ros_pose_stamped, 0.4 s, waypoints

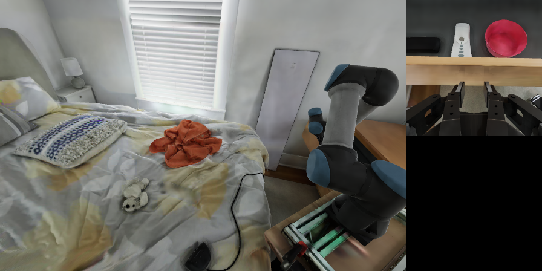R 427 -561 -5, -31 -40 -86, -80 61 1, 30. Camera -46 660 695, 74 -37 -56, -43 -90 3
pose: {position: {x: 0.4271, y: -0.5607, z: -0.0045}, orientation: {x: 0.429, y: -0.864, z: 0.113, w: 0.236}}
gripper: {position: 0.0296}

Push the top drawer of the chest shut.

pose: {position: {x: 0.4204, y: -0.5706, z: -0.0041}, orientation: {x: 0.430, y: -0.864, z: 0.115, w: 0.235}}
gripper: {position: 0.0297}
